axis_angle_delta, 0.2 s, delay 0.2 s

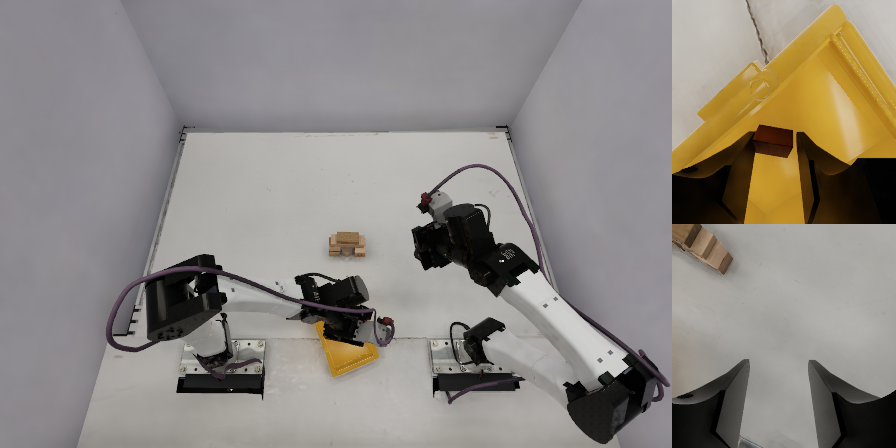R 214 -187 167, 61 33 -72, 48 -88 0, 50. L 60 0 26, -14 -49 -86, -95 32 -3, 36. Camera -169 29 963, 50 0 -87, 0 -100 0

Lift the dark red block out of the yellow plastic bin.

right rotation: -0.65 0.75 -0.13 0.1; gripper: 5.0
left position: -0.6 0.2 0.3; rotation: 0.02 0.39 -0.92 5.6; gripper: 3.5
